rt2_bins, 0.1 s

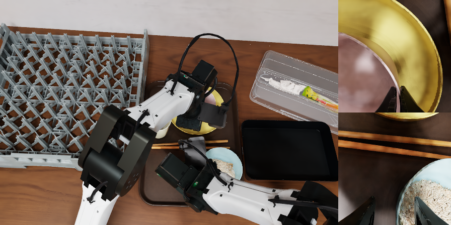R 262 -23 46, 58 -12 -81, 11 -97 22, 36. L 404 -3 50, 17 -16 -97, -97 15 -20, 3. Camera 15 54 846, 46 2 -89, 7 -100 1

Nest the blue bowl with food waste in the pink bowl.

0 128 128 128 128 128 128 220 127 129 127 129 130 128 159
